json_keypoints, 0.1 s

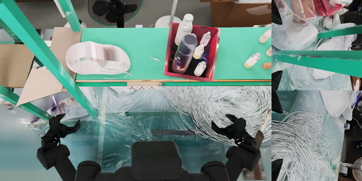R 372 -439 239, 75 32 -58, 39 -92 -1, 95. L 376 446 237, 76 -29 -58, -36 -93 -1, 95. Camera 50 47 1451, 38 1 -93, 0 -100 -1
{"right": {"points": [281.2, -477.6, 308.1, 349.5, -386.4, 239.5, 393.6, -492.1, 238.5]}, "left": {"points": [284.5, 480.9, 306.8, 354.9, 392.4, 237.0, 396.5, 499.2, 237.6]}}

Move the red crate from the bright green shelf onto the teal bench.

{"right": {"points": [280.8, -478.1, 312.5, 348.5, -387.0, 243.3, 394.3, -492.0, 244.7]}, "left": {"points": [283.9, 477.9, 313.7, 351.8, 388.3, 242.7, 395.8, 494.1, 243.7]}}
